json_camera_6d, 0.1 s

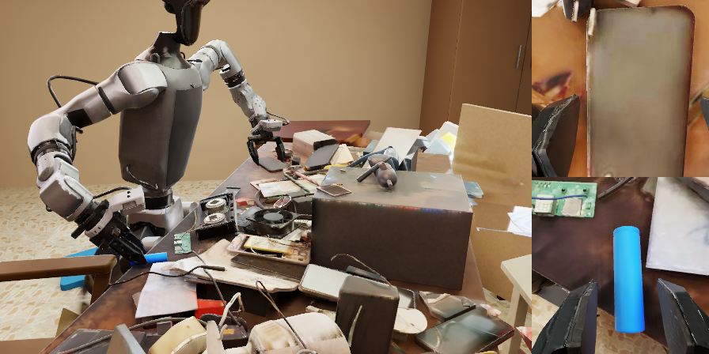R -225 141 890, 65 64 41, 26 32 -91, 36. L 13 -49 1454, 27 94 -21, -86 15 -48, 79. Camera 443, 0 -95 -33
{"right": {"position": [-0.225, 0.141, 0.890], "rotation": [0.717, -0.696, -0.045, 0.255, 0.322, -0.912], "gripper": 0.036}, "left": {"position": [0.013, -0.049, 1.454], "rotation": [0.423, -0.309, -0.851, -0.863, 0.147, -0.483], "gripper": 0.079}}

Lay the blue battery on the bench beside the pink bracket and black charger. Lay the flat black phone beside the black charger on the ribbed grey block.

{"right": {"position": [-0.223, 0.146, 0.892], "rotation": [0.718, -0.695, -0.042, 0.257, 0.321, -0.911], "gripper": 0.036}, "left": {"position": [0.015, -0.044, 1.452], "rotation": [0.409, -0.315, -0.857, -0.869, 0.151, -0.471], "gripper": 0.080}}
